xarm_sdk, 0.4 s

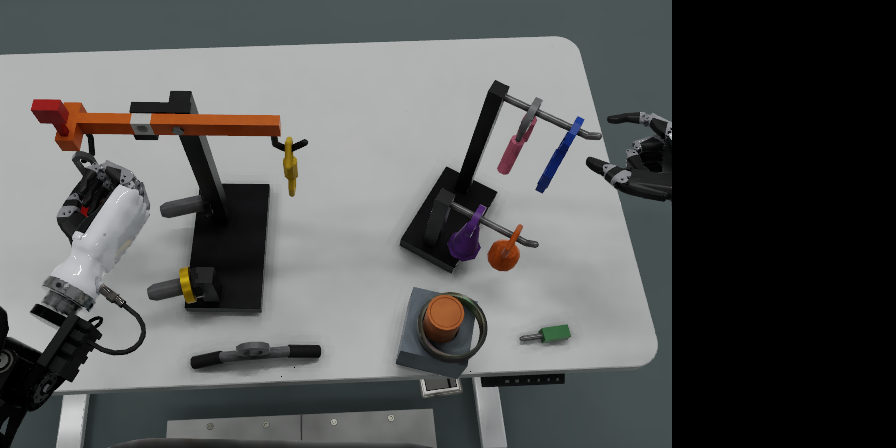R 471 -390 265, 57 79 21, 82 -58 -2, 61, tips -69 103 189, -73 183 203, -73 119 151, -92 124 140, -112 128 130. L 494 222 208, 82 39 -41, 43 -90 1, 24, tips 49 114 185, 52 176 195, 53 127 144, 74 131 135, 95 135 126. Camera 82 -48 894, 44 -3 -90, -7 -100 0
right.set_servo_cartesian([471.5, -389.6, 264.7, -5.7, -77.8, -119.8])
right.set_gripper_position(566)
right.move_thumb(-68.5, 102.9, 189.4)
right.move_index(-73.0, 182.8, 203.4)
right.move_middle(-72.6, 119.0, 151.0)
right.move_ring(-92.1, 123.8, 140.1)
right.move_little(-111.7, 128.4, 129.9)
left.set_servo_cartesian([493.7, 221.8, 208.3, 179.3, -65.8, 26.1])
left.set_gripper_position(229)
left.move_thumb(49.2, 114.4, 184.8)
left.move_index(52.3, 175.7, 195.1)
left.move_middle(53.1, 126.6, 143.5)
left.move_ring(74.0, 130.9, 134.8)
left.move_little(94.5, 134.5, 126.3)

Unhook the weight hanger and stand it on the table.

right.set_servo_cartesian([471.5, -389.6, 264.6, -5.3, -77.8, -120.2])
right.set_gripper_position(615)
right.move_thumb(-68.5, 103.2, 189.3)
right.move_index(-73.2, 182.3, 203.5)
left.set_servo_cartesian([481.6, 222.1, 211.3, 178.5, -66.1, 26.8])
left.set_gripper_position(0)
left.move_ring(73.9, 130.9, 134.8)
